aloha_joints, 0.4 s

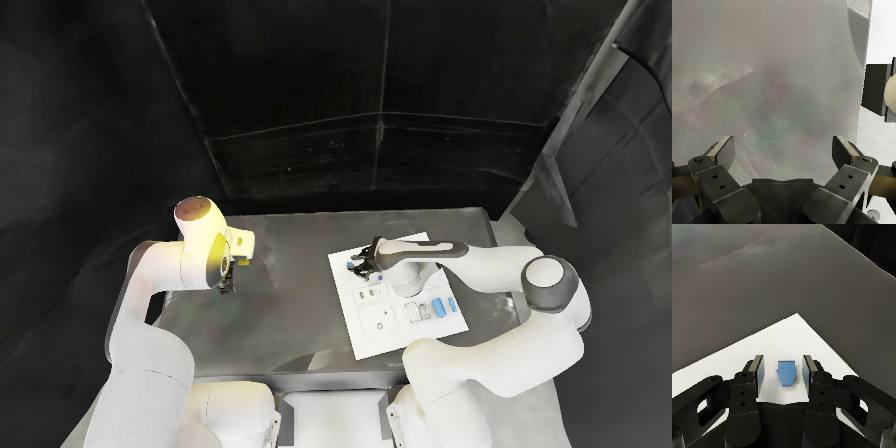R joints -70 61 65 -150 17 185 -152, 471 -95 41, 29 72 -63, 93 -37 -1, 35. L joints 0 -41 -1 -153 1 112 45, 331 248 311, 1 2 -100, -100 3 -1, 85. Camera -85 -27 1222, 52 -1 -85, -5 -100 -2
[-0.006, -0.722, -0.018, -2.665, 0.010, 1.952, 0.789, 1.00, -1.228, 1.059, 1.140, -2.619, 0.289, 3.235, -2.657, 0.41]

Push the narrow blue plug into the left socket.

[-0.006, -0.722, -0.018, -2.665, 0.010, 1.952, 0.789, 1.00, -1.216, 1.112, 1.083, -2.602, 0.111, 3.254, -2.548, 0.41]
